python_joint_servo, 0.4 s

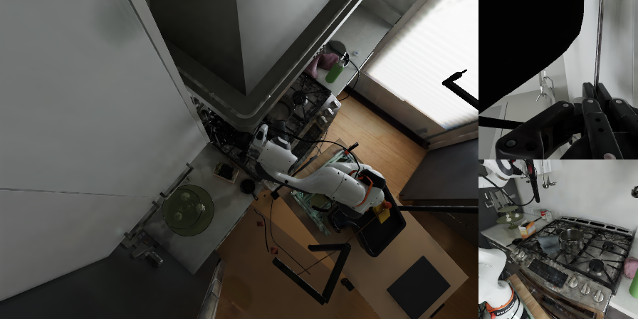R joints -42 -30 67 -105 -3 184 39, 540 457 642, 93 38 1, -37 91 17, 7. Camera 247 560 1503, 14 -11 -98, -62 -78 0
arm.servo_j([-0.735, -0.522, 1.166, -1.838, -0.049, 3.207, 0.685])
arm.gripper.move(0.007)

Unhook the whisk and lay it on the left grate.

arm.servo_j([-0.521, -0.581, 0.985, -1.967, -0.013, 3.216, 0.698])
arm.gripper.move(0.000)
